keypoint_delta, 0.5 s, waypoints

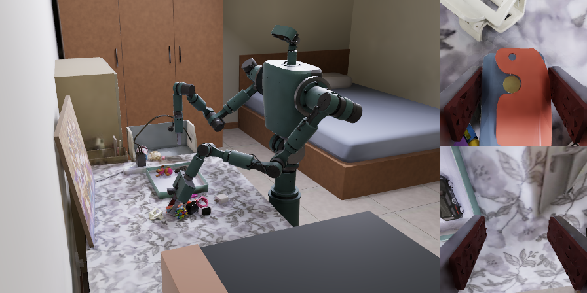R -212 737 2110, 0 100 1, -13 -1 99, 43. L -200 849 1586, -48 87 -13, -25 1 97, 42. Camera 872, 0 34 94, 100 0 0

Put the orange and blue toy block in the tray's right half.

R500500500500500496499500504 L499426502504499485495500516
